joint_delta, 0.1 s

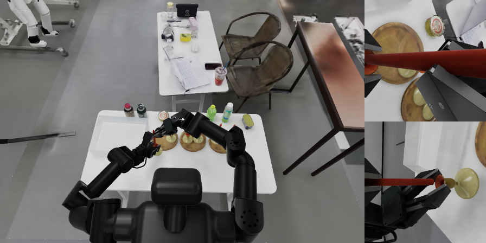R joints -80 -11 99 -56 121 -2 -56, 502 128 258, -24 80 -55, -96 -29 0, 11. L joints -16 42 -34 -111 51 47 13, 495 140 133, 66 -38 -65, -50 -86 0, 33. Camera -109 -12 1338, 55 0 -84, 3 -100 2

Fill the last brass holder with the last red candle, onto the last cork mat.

R504469503438492473565489 L500500500500500500500487
